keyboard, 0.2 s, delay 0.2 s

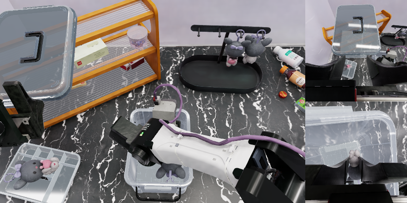R 18 663 293, 32 71 63, 95 -21 -25, 32. L -258 346 234, -5 28 96, 100 0 5, 69. Camera 705, -5 83 56, 100 6 0

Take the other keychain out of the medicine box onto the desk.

R> x32 L> x40
